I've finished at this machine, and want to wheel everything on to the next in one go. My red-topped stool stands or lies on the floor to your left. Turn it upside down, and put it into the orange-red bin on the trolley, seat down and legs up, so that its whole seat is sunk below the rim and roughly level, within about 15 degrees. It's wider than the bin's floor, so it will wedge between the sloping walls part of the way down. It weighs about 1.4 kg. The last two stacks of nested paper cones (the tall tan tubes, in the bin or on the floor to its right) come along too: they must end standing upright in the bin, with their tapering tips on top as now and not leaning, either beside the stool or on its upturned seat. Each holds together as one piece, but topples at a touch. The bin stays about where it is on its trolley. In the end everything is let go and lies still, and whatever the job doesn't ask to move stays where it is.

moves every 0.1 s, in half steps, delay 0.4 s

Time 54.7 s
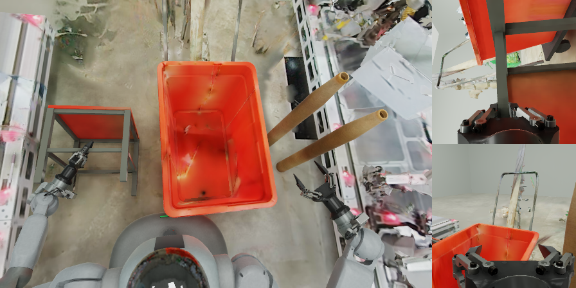C571 R617717299450518585586500551097e619723155 L416792338547498588498600503018e383753189

L505390531516500496480
L507386531514500495479
L509384533512500497478
L509374535514500497490
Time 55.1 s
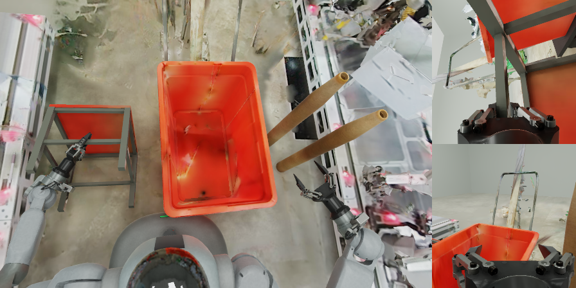C571 R617717299450518585586500551097e619723155 L417781343547495588497600507022e381751192

L506394525514500497490
L508402523512500497490
L510404525508500497490
L511382529510502497490
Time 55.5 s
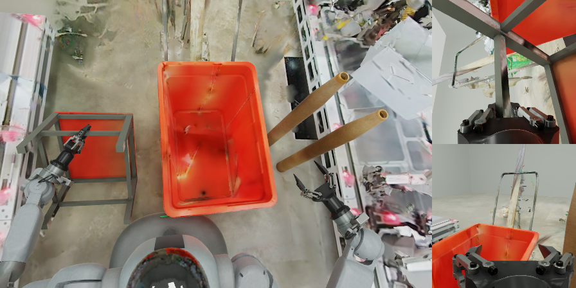C571 R617717299450518585586500551097e619723155 L418769348547494588498600508023e379749194

L510396521512502497490
L508400519510500497490
L510402523508500497490
L514380527510502499490
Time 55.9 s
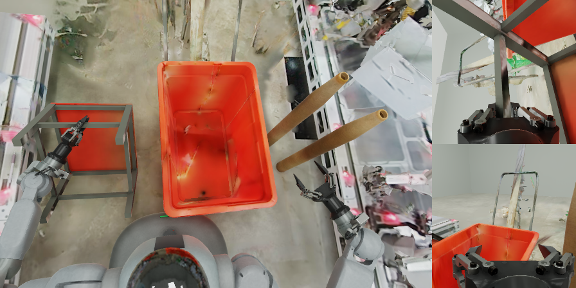C571 R617717299450518585586500551097e619723155 L419758353547493588498600509023e377747197

L508396519512500497490
L511406515510500497490e498498520
L510404521508500497490
L514380525512502497490
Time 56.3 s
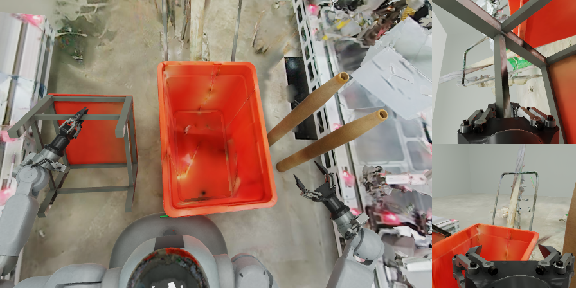C571 R617717299450518585586500551097e619723155 L420747358547494588498600508023e375744200

L511398515512502497490
L511410513508500497490
L512410519506500497490
L514384521510502497490
